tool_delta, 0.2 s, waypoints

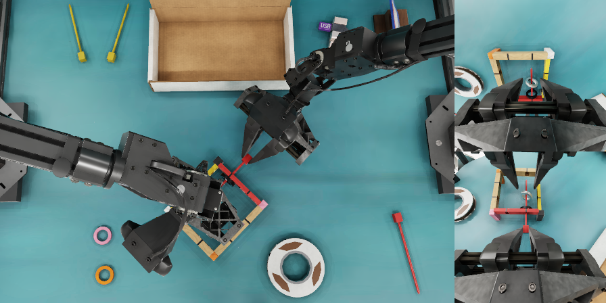R 40 722 149, -53 65 -55, -72 0 70, 11. L -42 712 62, 1 100 2, -71 -1 70, 37. Camera 766, 0 98 21, 100 0 0

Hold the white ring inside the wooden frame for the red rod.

R501500500500501500489 L562502484501538500499
